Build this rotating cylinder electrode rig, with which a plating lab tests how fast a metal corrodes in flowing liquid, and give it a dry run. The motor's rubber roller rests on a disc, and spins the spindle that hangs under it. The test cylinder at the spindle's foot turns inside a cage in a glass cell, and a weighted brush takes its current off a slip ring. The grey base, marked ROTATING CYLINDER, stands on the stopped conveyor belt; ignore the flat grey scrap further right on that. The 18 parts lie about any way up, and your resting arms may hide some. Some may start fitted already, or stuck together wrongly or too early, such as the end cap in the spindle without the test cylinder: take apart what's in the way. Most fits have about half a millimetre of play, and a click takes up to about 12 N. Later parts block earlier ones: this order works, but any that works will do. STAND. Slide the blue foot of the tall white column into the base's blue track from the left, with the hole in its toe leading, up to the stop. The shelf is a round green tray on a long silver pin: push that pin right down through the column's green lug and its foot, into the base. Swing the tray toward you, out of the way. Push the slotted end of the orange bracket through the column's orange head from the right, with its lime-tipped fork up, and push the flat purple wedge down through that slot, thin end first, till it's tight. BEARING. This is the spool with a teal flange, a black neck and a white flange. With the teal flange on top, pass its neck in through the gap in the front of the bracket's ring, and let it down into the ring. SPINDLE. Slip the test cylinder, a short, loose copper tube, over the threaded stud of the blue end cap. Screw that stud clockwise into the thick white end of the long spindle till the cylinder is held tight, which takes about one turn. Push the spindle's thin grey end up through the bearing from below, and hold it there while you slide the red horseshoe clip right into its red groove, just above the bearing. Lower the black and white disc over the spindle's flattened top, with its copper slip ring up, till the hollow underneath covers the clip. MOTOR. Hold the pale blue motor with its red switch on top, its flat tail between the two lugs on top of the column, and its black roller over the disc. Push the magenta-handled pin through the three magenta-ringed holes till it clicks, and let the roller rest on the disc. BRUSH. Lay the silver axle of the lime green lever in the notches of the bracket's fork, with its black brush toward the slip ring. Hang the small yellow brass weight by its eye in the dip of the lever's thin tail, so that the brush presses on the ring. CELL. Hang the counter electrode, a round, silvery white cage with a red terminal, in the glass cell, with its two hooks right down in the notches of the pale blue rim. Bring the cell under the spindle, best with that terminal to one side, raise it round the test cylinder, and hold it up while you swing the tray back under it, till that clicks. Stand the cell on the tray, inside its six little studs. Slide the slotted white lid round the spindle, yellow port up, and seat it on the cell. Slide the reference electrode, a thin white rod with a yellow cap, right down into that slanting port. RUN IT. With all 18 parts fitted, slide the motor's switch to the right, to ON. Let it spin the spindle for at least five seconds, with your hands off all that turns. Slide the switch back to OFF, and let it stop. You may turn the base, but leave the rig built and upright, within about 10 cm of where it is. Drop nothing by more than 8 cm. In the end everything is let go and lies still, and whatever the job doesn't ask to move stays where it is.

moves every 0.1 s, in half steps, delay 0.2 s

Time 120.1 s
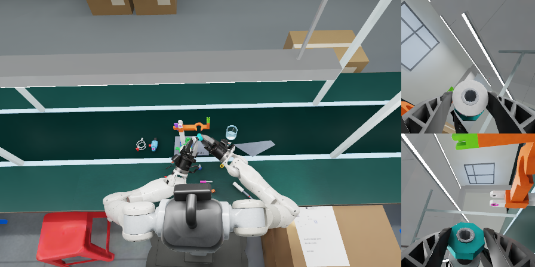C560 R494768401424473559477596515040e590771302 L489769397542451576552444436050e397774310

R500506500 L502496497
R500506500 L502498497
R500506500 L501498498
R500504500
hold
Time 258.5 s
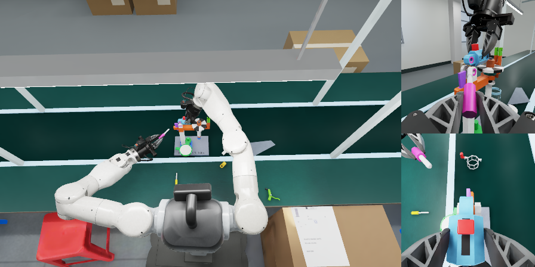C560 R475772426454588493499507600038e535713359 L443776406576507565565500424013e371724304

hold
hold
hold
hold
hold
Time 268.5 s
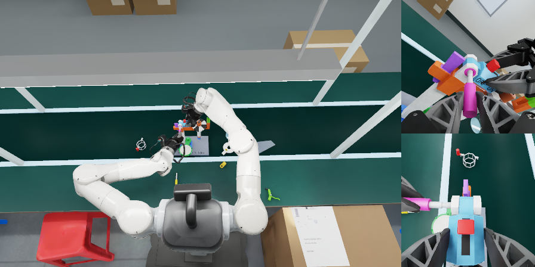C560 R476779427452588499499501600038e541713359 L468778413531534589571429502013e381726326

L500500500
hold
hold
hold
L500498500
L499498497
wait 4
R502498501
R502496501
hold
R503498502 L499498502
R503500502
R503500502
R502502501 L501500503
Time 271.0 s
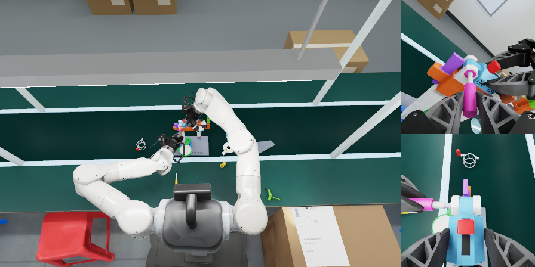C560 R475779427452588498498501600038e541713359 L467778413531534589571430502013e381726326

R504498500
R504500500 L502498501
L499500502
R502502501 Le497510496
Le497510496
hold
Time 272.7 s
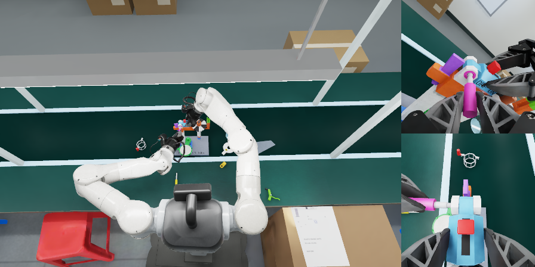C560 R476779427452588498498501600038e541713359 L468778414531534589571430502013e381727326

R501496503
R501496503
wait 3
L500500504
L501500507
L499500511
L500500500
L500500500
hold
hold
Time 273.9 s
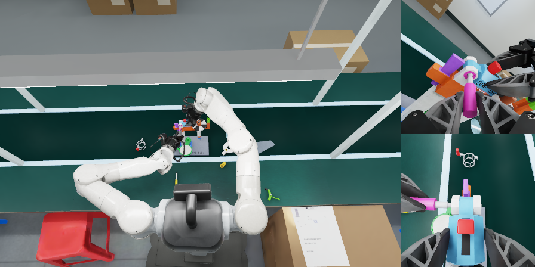C560 R476779427452588498498501600038e541713359 L468778414531534589571430502013e381727326

hold
L500502500
L501502498
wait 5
R500498500
L500502500
R503500499
hold
R503504499
R500504500
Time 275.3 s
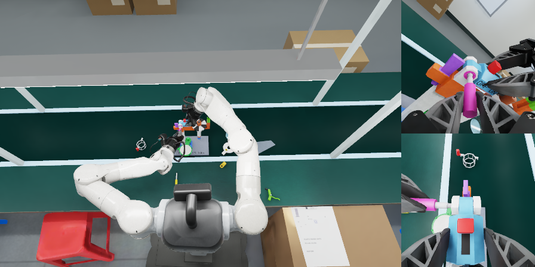C560 R476779427452588498498501600038e541713359 L468778414531534589571429502013e381727326

R500506500 L499502502
R497504501
R496504500
R497502498 L502502501
hold
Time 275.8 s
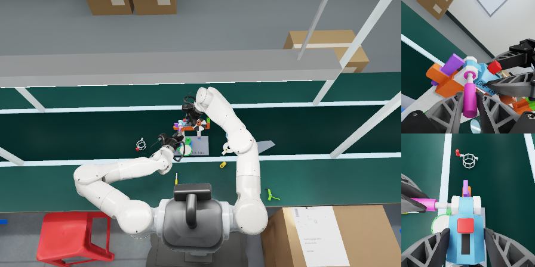C560 R476779428452587499498501600038e541713359 L468778415531533589571429502013e382727326

R499500497
R499498497 L500502500
R501500498
R503500499
R503502499 L500502500
R503504499 L499502502
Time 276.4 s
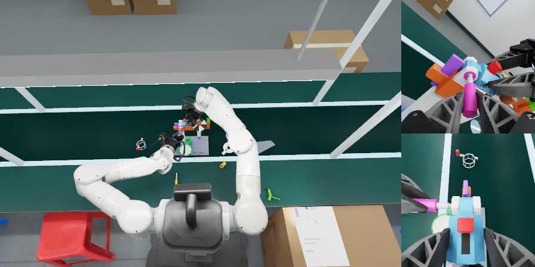C560 R476778427451587498498501600038e541713359 L468778415531533589571429502013e382727326

R503506499 L499502502
R500506500
R500504500 L499502502
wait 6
R500502500
R499504502
hold
hold
hold
hold
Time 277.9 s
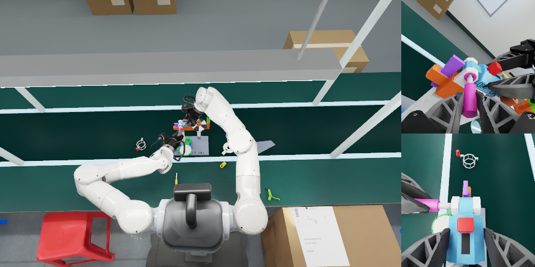C560 R475779428452587498498501600038e540713359 L467778415531534589571429502013e382727327

L503500502
L502500505
L501500510
L501500510
R500502496 L500500500
R500502496 L500500500
R502502497
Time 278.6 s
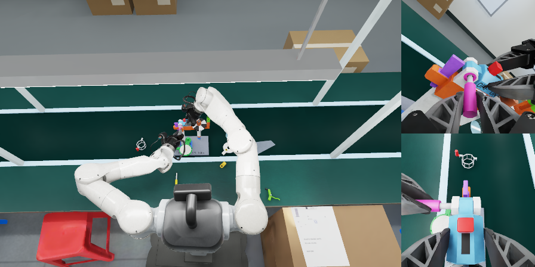C560 R475779428452587499499500600038e540713359 L468778416531534589571429502014e382727327

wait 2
L498498503
L497496505
L498496508
L498496512
L498496515
L498496512
L498496512
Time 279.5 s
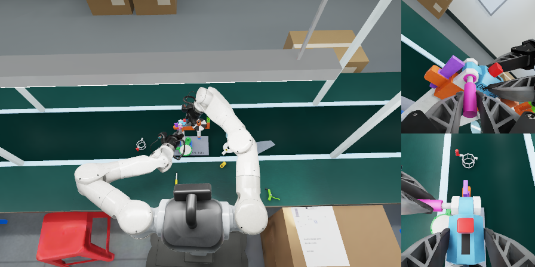C560 R476779428452588499498500600038e540713359 L468779417531534589571429502014e382727327

L500500500
L500500500500500500490
hold
hold
hold
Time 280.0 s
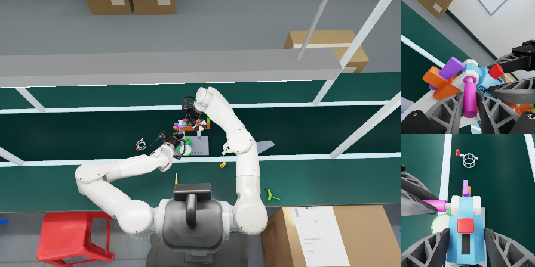C560 R476779428452588498498501600038e540713359 L468779418531534589571429502013e382727328

hold
L498498503
L497496505
L497496510
L498496512
L497496514
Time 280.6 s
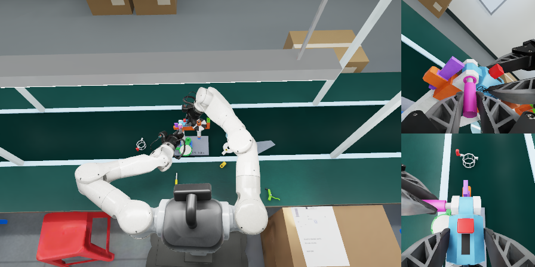C560 R476779428452588499498501600038e540713359 L468779418532535588571429502013e382727328

L500500500
L500500500
hold
hold
hold
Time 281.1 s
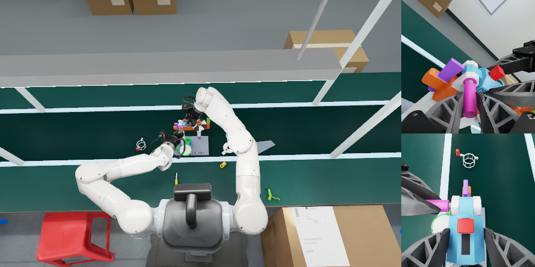C560 R476779428452588498498501600038e540713359 L468779419532535588571429502013e383727328

L498498503
L497496505
L497496510
L498496512
L500500500
L500500500
hold
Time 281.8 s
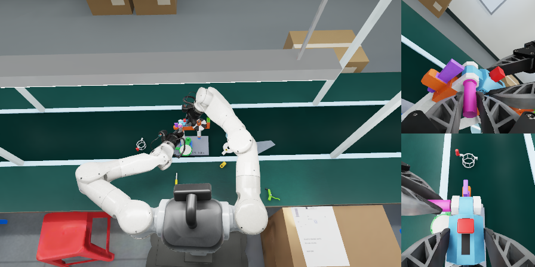C560 R476779428452588498498501600038e540713359 L468779419532535588571429502013e383727328

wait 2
L498498503
L497496505
L497496510
L498496512
L498496515
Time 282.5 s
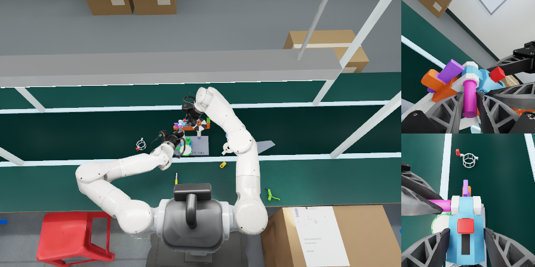C560 R476779428452588499498501600038e540713359 L468779420532535588571429502013e383727328

L500500500
R498500495 L500500500
R499500497 L500498500
L498498499
L497496498
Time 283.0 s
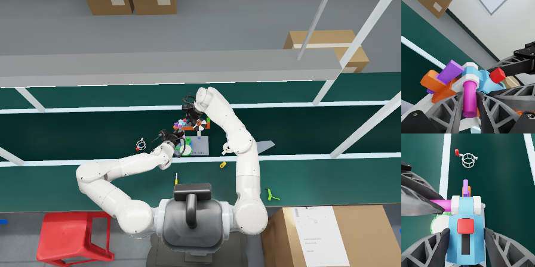C560 R476779428452588499499501600038e540713359 L468779420531535588571429502013e383727329

L498496499
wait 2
L498496503
L499496506500502500490
L500496509
L499496511
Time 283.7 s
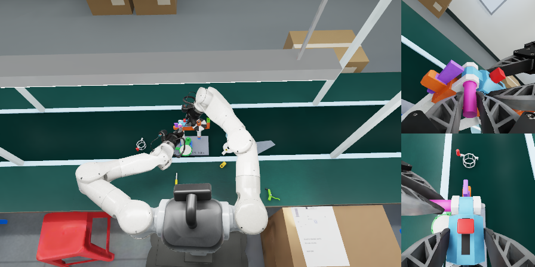C560 R476779428452588498498501600038e540713359 L468779420532535588571430502013e383727328

L500500500
R500500496 L500500500
R500500496
hold
hold
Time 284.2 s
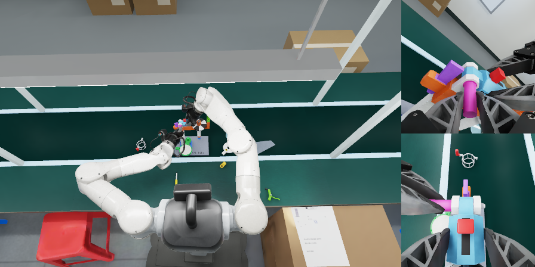C560 R476779428452588499498500600038e540713359 L468779420532535588571429502013e383727328

hold
L498498503
L499496506
L499496506
L498496503
L498496503
L498496503
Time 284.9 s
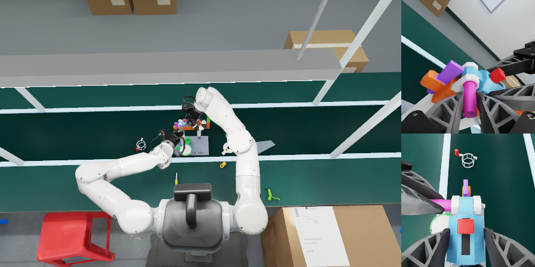C560 R476779428452588499499500600038e540713359 L468779420533535588571430502013e383727328

L498496503
L498496503
L498496503
L498496503
L498496503500500500514
L500496504500500500512
L500496504500500500509
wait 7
R499498502500502500514
R499498502500502500512
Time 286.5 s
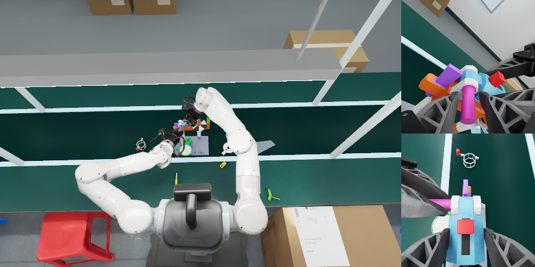C560 R476779427452588498498501600038e541713359 L468778421533536588571430502024e383727328

R499498502502500501510
hold
R499496502
R497496501
R497496501
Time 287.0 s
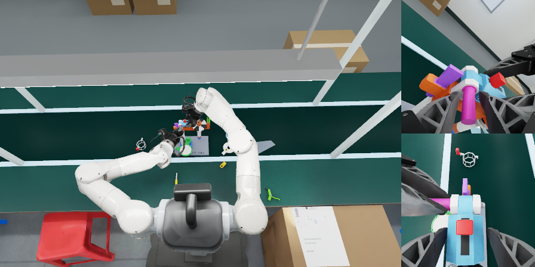C560 R476779428452588499499501600049e541713359 L468778421533536588571430502024e383727328

hold
hold
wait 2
R514474499 L489490474
R530448500 L481480448
R550430491499508502500 L487488429510516490500
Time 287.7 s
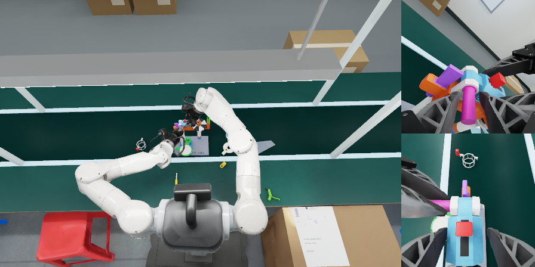C560 R476778427452588498498501600049e544711358 L467777419532536588571430502024e381727325

R562432475499514502500 L498500421518532480500
R549452473500512500480 L499528431518538476500
R526474473500508500480 L508530448522542473500
R545480456500518500484 L504540456521540475505
R576472441499528502494 L502540460521540475500
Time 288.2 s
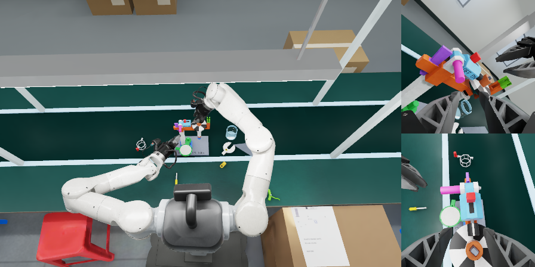C560 R488764423451587503508501600030e562703352 L467777403561513578553420471024e374730312

R591492427499532502500 L504540459523542476505
R592518421499534502500 L501540462523542476500
R594542417496534503500 L502540460523542476500
R590550420498532503500 L501540462523540476500
R588560420497532501500 L501534469519536478500
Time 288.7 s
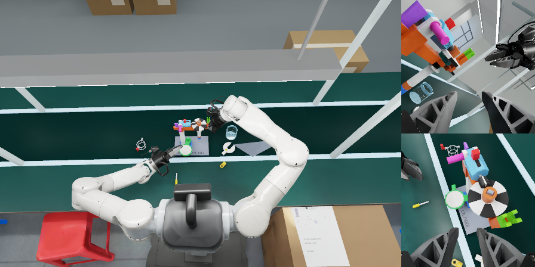C560 R512765408454587518540502592025e589704335 L470784391586479547514422439031e379739318

R588560420497534501500 L500532475517530482500
R589560421498534503500e561542385 L499522481513520489500
R591560422496534503500e549546379 L498518487508514493500
R590558424497534501500 L497508494505508496500
R590560424498534503500 L499506497e500516488
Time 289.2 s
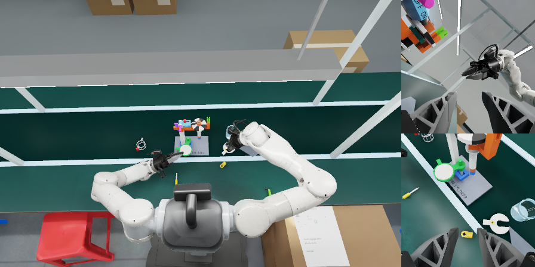C560 R537780389461586532567503574025e608716307 L471789384590461520485431429031e389751327

R591562422496536503500 Le494514483
R590560424496536503500
R590560424496536503500
R590562424498536503500
R591566427498534503500e468484393
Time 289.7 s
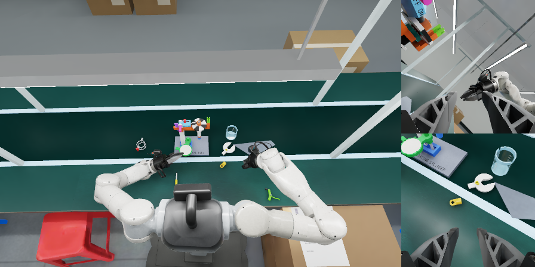C560 R562794371471586542587505548025e610727274 L471790384590460519484431429031e391754326

R587572425496534503500e470466415
R591584427494534499500 Le496510486
R583592432495532502500 Le495512484
R573602438496528503500
R570610440496526500500
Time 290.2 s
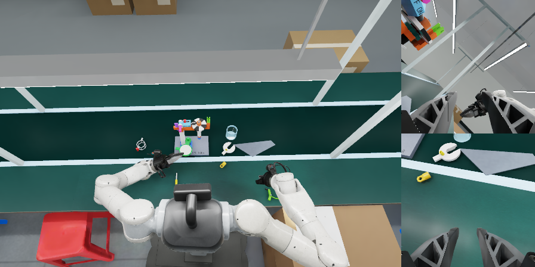C560 R584812354484586549598507520025e603727254 L471790383590460519484432429031e390755325

R557600447495522502500e508496511
R549586456496518503500e512498520
R535564467496512500500
R525546475496508500500
R509522491 Le498510487
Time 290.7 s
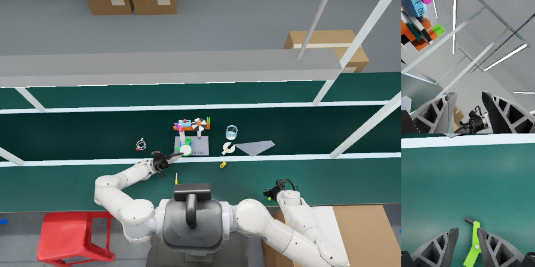C560 R598835343492586550600508502025e603726253 L471790383590460519484431429031e390756324

R503508495 Le497508489
hold
hold
hold
hold
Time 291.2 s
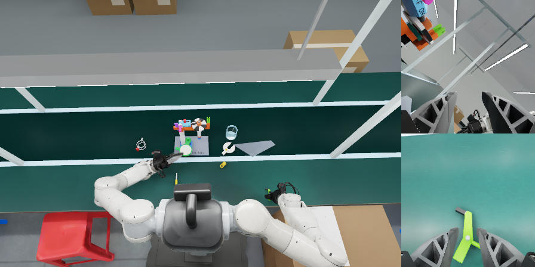C560 R599837342493587549600508500025e603727254 L471790383590460519484431429031e390756323

hold
hold
hold
R499524513
R497546526499500497500
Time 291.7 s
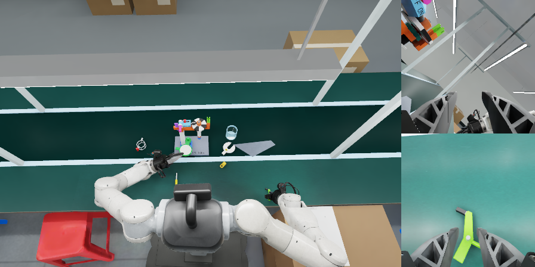C560 R599837342492587549600508500025e604728256 L471790383590460519484432429031e390757323

R499544522
R498534515
R502528513
R499524513
R501512507500500500475
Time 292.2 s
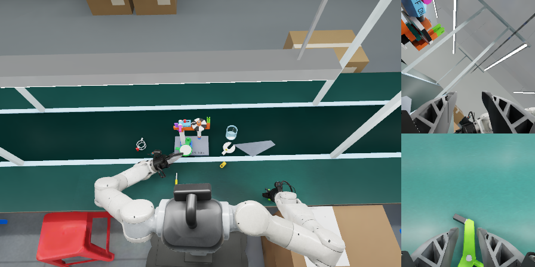C560 R598846347493587549600508501025e607731263 L471790383590460519484431429031e390757323

R502504501500500500475
R503502499500500500489
R503502499500500500489
R503502499498500499489
hold
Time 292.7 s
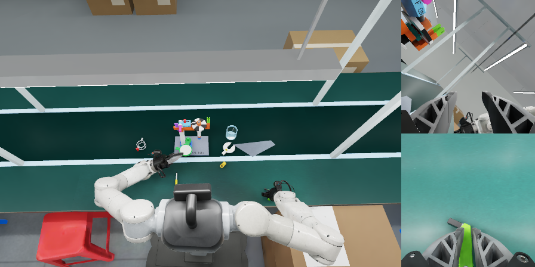C560 R598848348493587549600508501012e608732266 L471790383590460519484431429031e390757323

hold
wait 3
R501472498 L528488507
R501444498 L557476513
R479422513510496508490 L556472510
R458418522514492512490 L537480507
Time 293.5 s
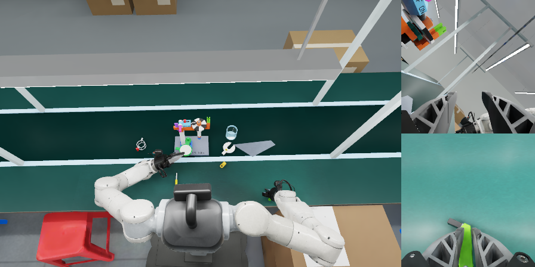C560 R599843348493588548600507500012e607731263 L476788385590461519485431429031e390756324

R429426534520484522490 L519490503
R404432545528478532490 L507494499
R399436547530478533490
R397438546528478532490e510498519
R392438546528478532490e516498534
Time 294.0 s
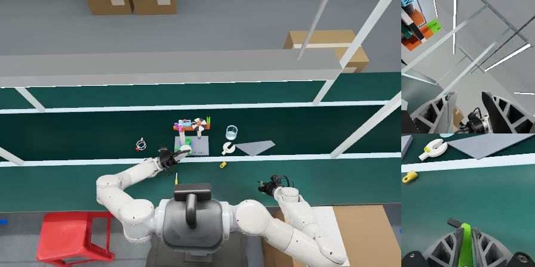C560 R580825356468573561595527518012e605729258 L481786386590460519484431429031e392756325

R393440541528476532490 Le497506489
R394440542527476533490 Le497506489
R398438544527478533490
R396438543528478532490
R394440542528476532490
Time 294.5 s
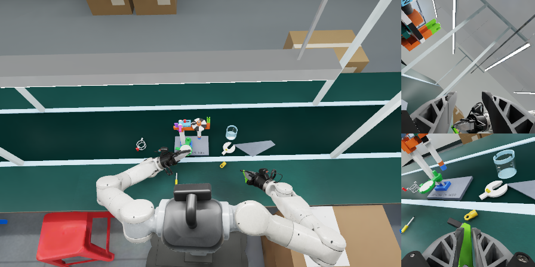C560 R552809368437542566577545545012e608728272 L481786386590460519484431429031e391757324

R397442541528476532490e511438712
R398444540526476531490e480434738
R391452531526472528490e456482691
R390454530525472530490
R396448536525476532490
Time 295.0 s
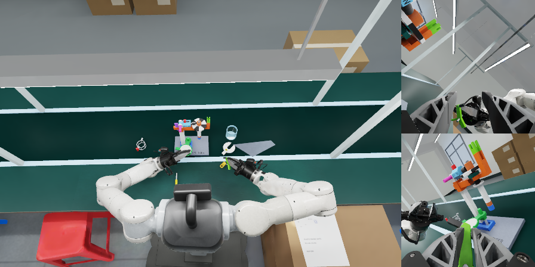C560 R526792380418503557551549571012e607724310 L481786386590460519484431429031e391757324

R395444538528478532490
R396442539530478533490e445574561 Le497506489
R396440539529476534490e440584551 Le497506489
R414448539525482530490
R424454534520486525490
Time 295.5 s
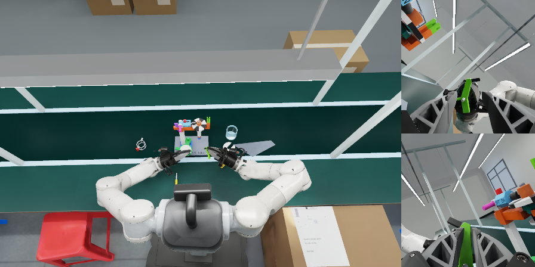C560 R499777390412466534519539590012e593736333 L481786386590460519484431429031e391758324

R448468524515490518490
R464478516511492513490e466542508
R485490510506496506490e488528498
R496494503
hold
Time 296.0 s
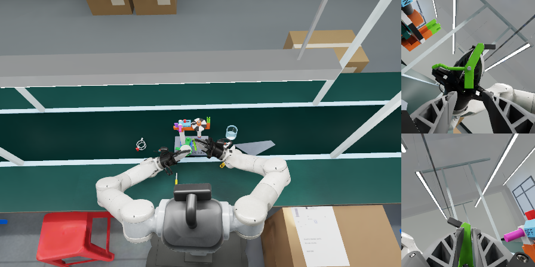C560 R486770395416450521506530595012e582747340 L481786386590460519484432429031e391758323

hold
hold
L521492507502496497500
L543484513504492493500
L545482509504494493500
L530486508
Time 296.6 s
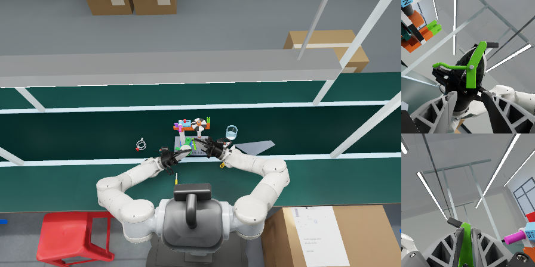C560 R486769395416450521506530595012e582748340 L485784387588458521485433428031e392759324

L521486507
L521484507
L512490502501500498469
L504494500501500498469
L499498502500500500483
